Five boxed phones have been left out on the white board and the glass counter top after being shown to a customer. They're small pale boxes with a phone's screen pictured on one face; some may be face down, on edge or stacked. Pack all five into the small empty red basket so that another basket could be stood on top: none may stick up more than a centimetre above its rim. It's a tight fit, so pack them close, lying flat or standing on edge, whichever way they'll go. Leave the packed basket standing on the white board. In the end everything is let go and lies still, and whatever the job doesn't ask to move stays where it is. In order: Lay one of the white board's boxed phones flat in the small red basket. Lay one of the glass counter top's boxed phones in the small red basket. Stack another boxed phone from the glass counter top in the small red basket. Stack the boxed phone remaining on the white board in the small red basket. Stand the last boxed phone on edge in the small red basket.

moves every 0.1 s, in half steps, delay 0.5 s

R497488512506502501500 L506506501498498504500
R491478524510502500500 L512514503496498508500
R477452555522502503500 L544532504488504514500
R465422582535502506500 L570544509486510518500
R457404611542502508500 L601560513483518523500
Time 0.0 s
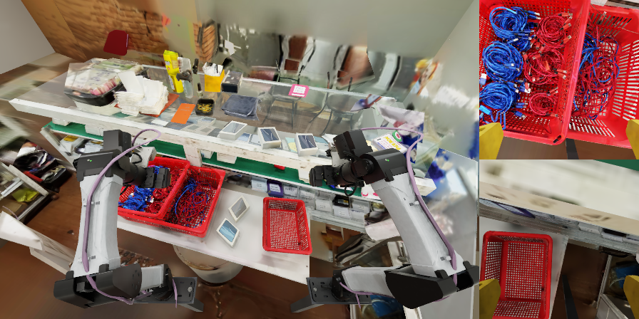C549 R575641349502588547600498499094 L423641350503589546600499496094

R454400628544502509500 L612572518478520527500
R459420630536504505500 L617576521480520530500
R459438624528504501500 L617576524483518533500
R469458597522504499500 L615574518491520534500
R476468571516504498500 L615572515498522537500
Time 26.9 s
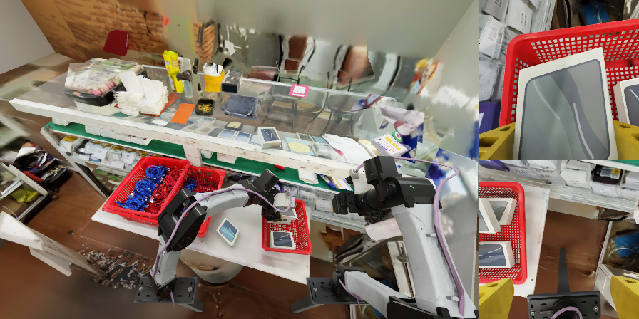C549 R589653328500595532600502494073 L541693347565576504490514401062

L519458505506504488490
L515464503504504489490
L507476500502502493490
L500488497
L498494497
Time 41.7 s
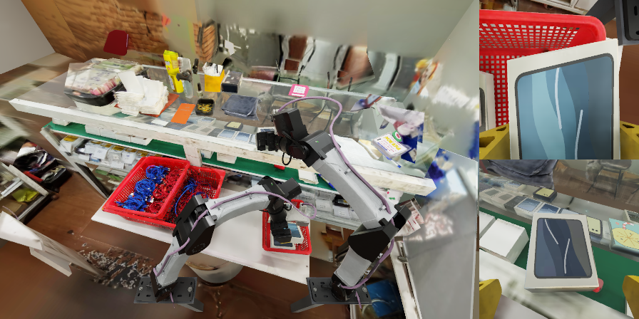C549 R530625386487556582599501515093 L541689323537590477491479403066

L497508500
L497508500
L497508500
L497508500
L497508500
L497508500
R496504505 L501514502
R494506512503498500500 L506518505500500497490
R493522523 L506536505
R490534533 L506554505
R492550539 L503564500499500498490
R493554540500498500500 L504568499499500498490
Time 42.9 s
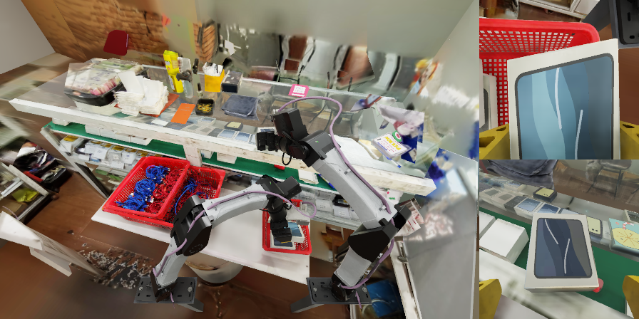C549 R530625386487556582599501515093 L541687322539589477491479403066

R500542536 L506560498
R502526529 L507552500499500498490
R503512520 L510538500
R503504513 L510530500
R504504512 L506526498
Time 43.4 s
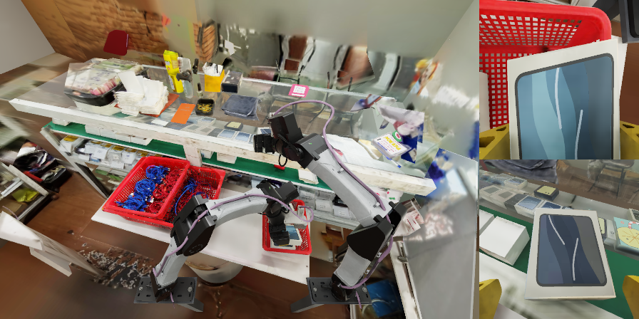C549 R527631388486557581599501516093 L540695322538590477491479403066

R506508511 L505526496
R507508510 L504522495
R507508510 L502520496
R506508508 L502522496
R502504503 L502522496495500504490
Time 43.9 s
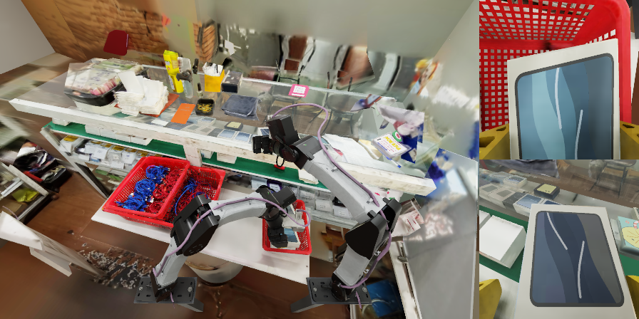C549 R527634391486556581599502516093 L540700322539589478491480402066

L502520496495500504490
L501518494
L502508496
L502504496
L502502496
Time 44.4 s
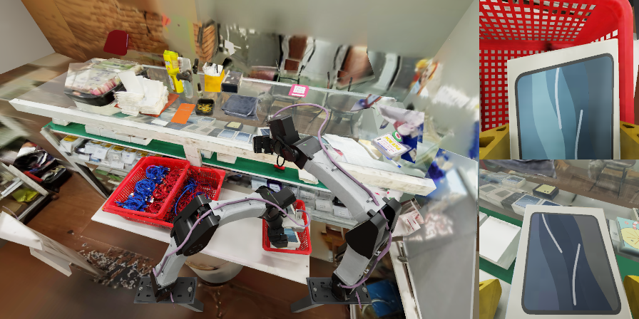C549 R528635393486556581599501516093 L540701322540589478491480402066

L500502497
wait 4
R500498500499502498462 L500502497498502501514
R500498500499502498462 L500502497498502501508
R502498499500502500479 L499502498500500503505
R500498500498500501486 L492508503504500505500
R500498500500500500486 L489510506505498506500
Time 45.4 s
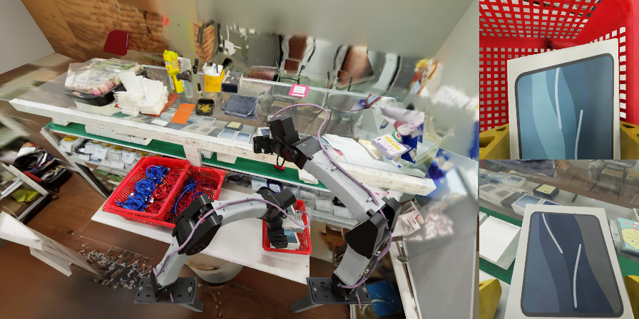C549 R527636393486556581599501517093 L540703322539589477492478403066

R500498500500500500486 L489510506505498506500
L489510506505498506500
L486504501503498508500
L483498498499500508500
L485474497499500506500
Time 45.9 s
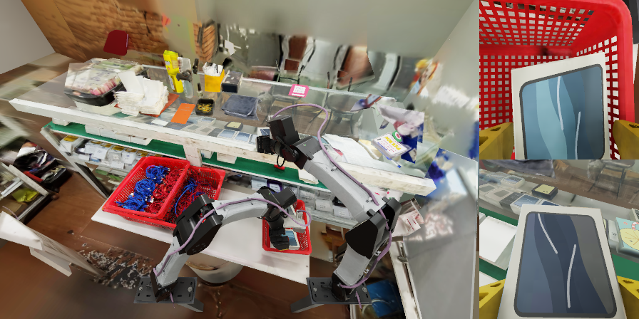C549 R528635393486556582599501516070 L541702321541588474491476403074

L489448499
L480416503502498493500
L465390507505494486500
L418376505507490482487
L383370509505484481487
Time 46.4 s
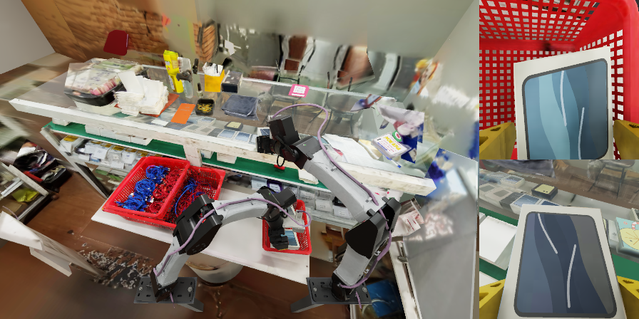C549 R528635393486556582599501516070 L540702321538589475492477403074

R502492493499500498490 L362376510506482485493
R505486486 L362382510509482488500
R501456474508494497490 L372386507512486493500
R496426465518490497490 L374390506513486497500
R489414440534472492490 L378388508516486501500
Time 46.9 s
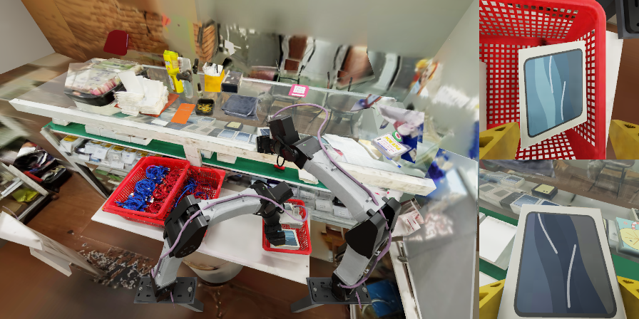C549 R528635393487556581599501516070 L533690322541588478494479402065

R483400412549456485490 L379384512520486503500
R481408386573438480490 L392382517520488500500
R473410382590424479490 L401386515522488499500
R466432393600418479490 L422416507517492499500
R458444406604416478490 L442442499513496500500
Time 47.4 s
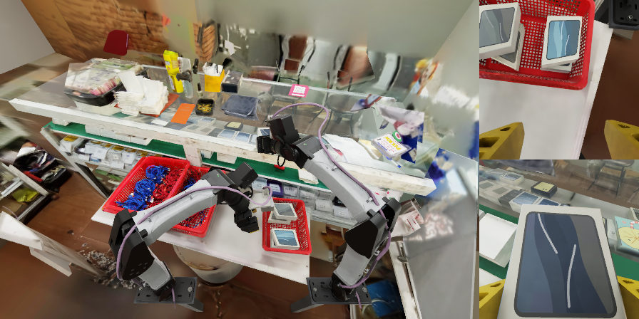C549 R528635391487557581598498518070 L509666326550586491507486401061

R446470420603418477490 L462468494507500502500
R440490428602418475490 L476482495
R440512438598424473490 L484486495
R443522443597428471490 L488486497
R439502443605434475490 L489486499506500498500
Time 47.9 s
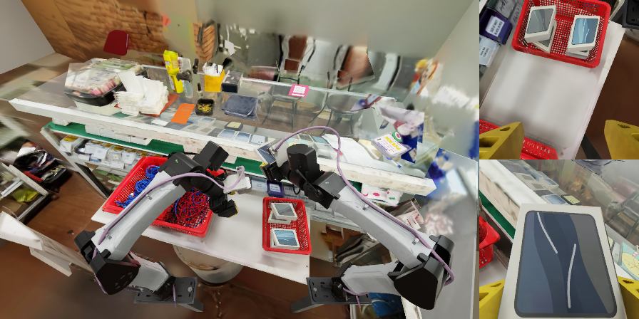C549 R528638369462541583581471551070 L493646331552585507517497401061

R431484447611438480490 L490486500506500498500
R414462430617442486490 L493486500506500498500
R395446409623444489490 L496486498506500498500
R387426398617446498490 L498490497
R393416403610454506490 L499494498
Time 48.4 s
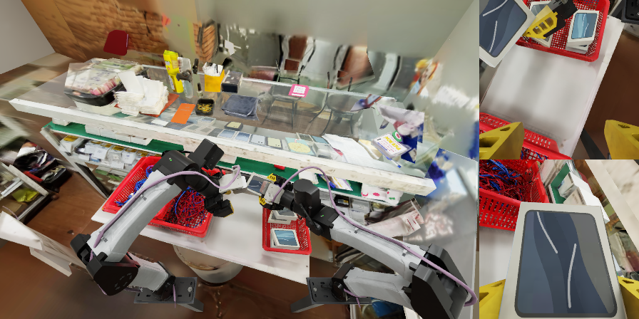C549 R520663355433533566535435568070 L490645330551586506516497401061

R427406435591470516490
R453404458573482522490
R481404482552492525490
R494408495539498528490
R499414498529500528490
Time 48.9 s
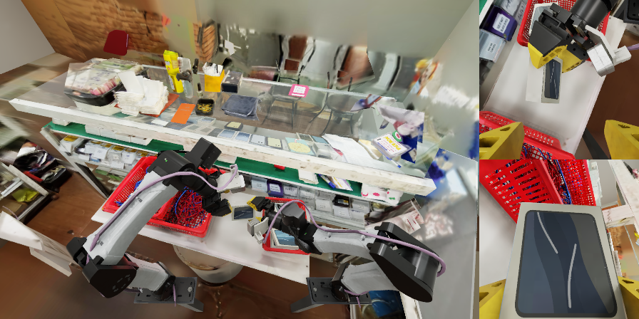C549 R503679339416527547492408537070 L489643330551585509517500401061

R498418497525500529490
R499422496522500529490
R499422496521500527490
R499428496518500527490
R499434496515500523490
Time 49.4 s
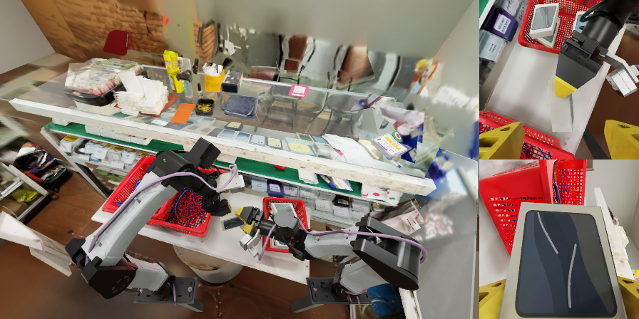C549 R495677332411518541485402511070 L489643330552585509517501401061

R500440497514500522490
R502446499512500519490
R502456499509500516490
R500470500506500511490
R500486500504500505490
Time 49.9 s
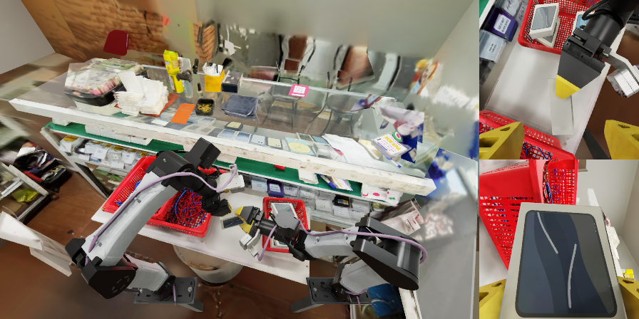C549 R495674332410514541488401507070 L489643330552585509517501401061

hold
R500504500
R500506500
R500506500
R500506500
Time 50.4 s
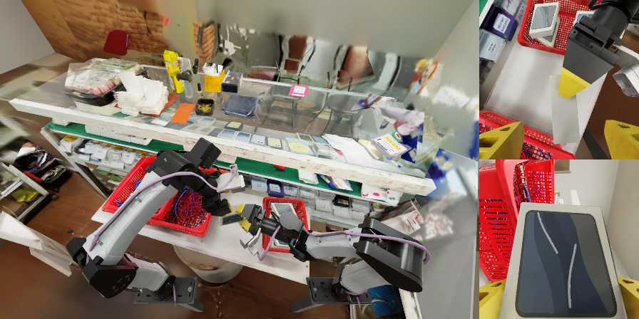C549 R495667331409503541497400501070 L489643330551585509517500401061

R500506500
R500506500
R500504500
R500504500
R500504500
R500504500 L501506504502498499500
L503514508503496500500
L503536508501494502500
L502560503501492504500
L499576498499492506500
L499576496501494504500
L500564497503494500500
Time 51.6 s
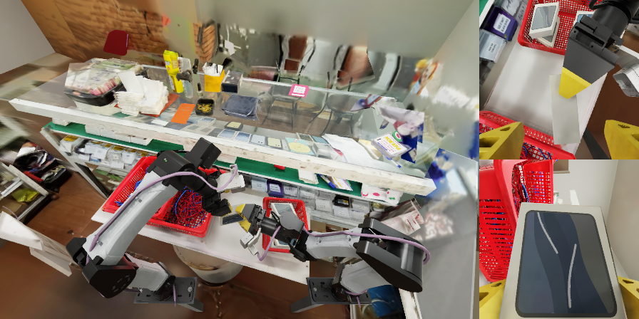C549 R495667331409503541497400501070 L489643331551585509517501401061

L500556500504496499500
L501538502503496498500
L501524502
L501510502505498496500
L499506498
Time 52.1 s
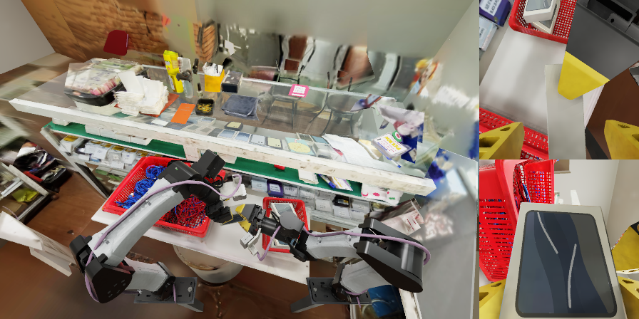C549 R495667331409504541496400501070 L488657330546588508520498402061

L498502497
L496502495
L495504494
L495504494
L496502495
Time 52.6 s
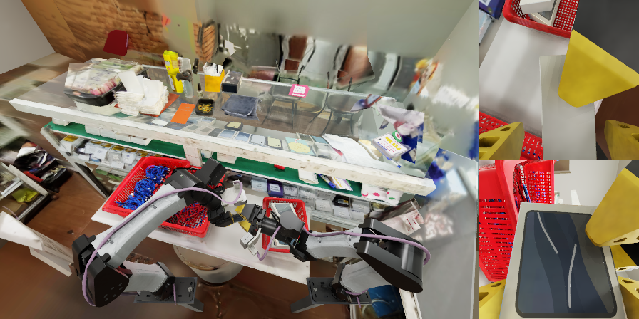C549 R495667331409504541496400501070 L489663330546588508521499402061

hold
hold
hold
hold
hold
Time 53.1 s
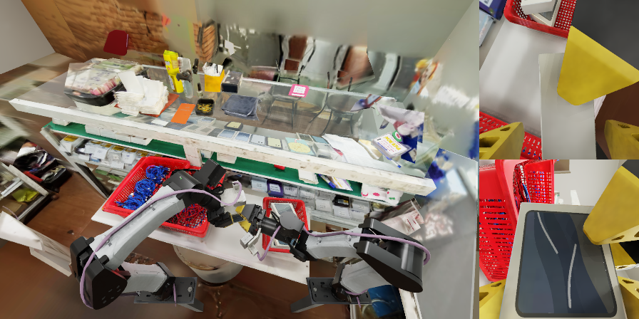C549 R495667331409504541496400501070 L488664330546588510521500402061

hold
L502500499500500500460
L500500497500500500460
L500500500500500500476
L498502501500500500485
L498500501500500500485
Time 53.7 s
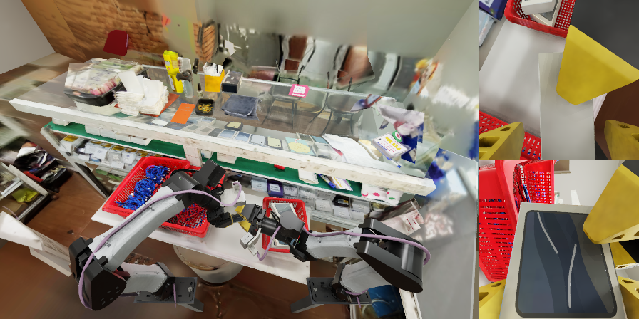C549 R495667331409504541496400501070 L488664330547588510521500402061

L500500500500500500485
R500500500498500501516
R500500500498500501516
R500500500498500501513
R500510503
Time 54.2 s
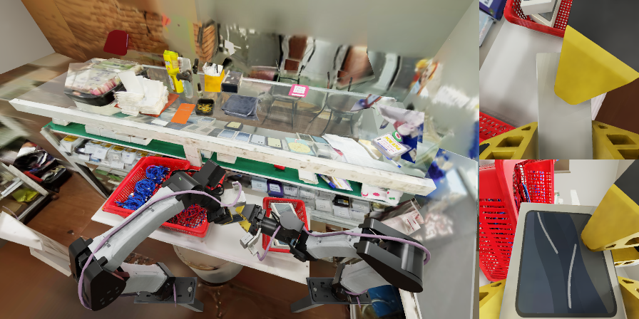C549 R495667331409504542496400501070 L488664330547588510521500402034

R500510503
R500510503
R506512498
R515514493496500495500
R540520487494502495500
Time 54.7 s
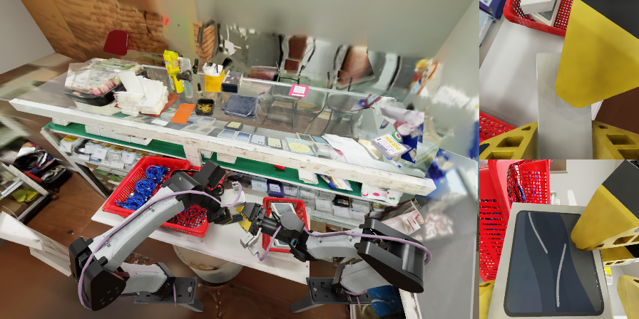C549 R495666331409502541498400500084 L488664330546588510521500402034

R563526480488504494500
R593540484471516495500
R611554493454528495500 L496500505
R629558510434544503500 L496500505
R638572525416558509500 L498498504
R646602537395570507500 L505496504
R650628541381576506500 L507494502
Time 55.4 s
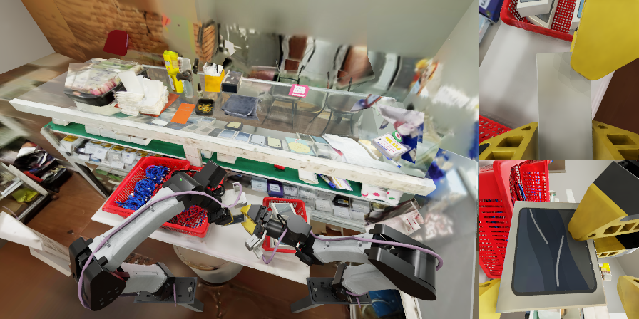C549 R500665328409501542500400502084 L489664329547588509520499402034

R654642536372580507500 L522496506500502497490
R654640530370582508500 L534498509499504498490
R652626514373582514500 L574504514497512500490
R651616500378582518500 L609504520498518501490
R651608483381584523500 L647508524498524501490
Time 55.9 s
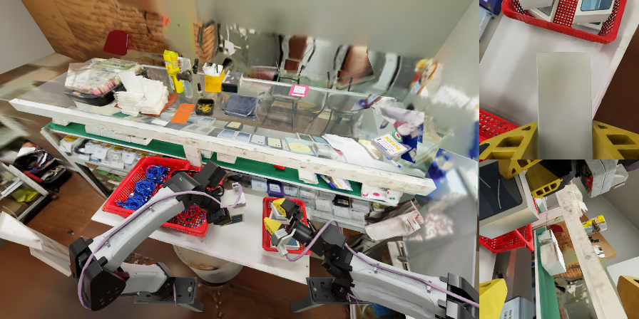C549 R525656329423496564527407526084 L488664329545589510521500402034

R649602471384586526500 L666514526498526501490
R647594458385588528500 L672524527498526501490
R637588445383588529500 L668532522498524501490
R626578434386586532500 L651532516500522500490
R616566424390584534500 L633530509500520500490
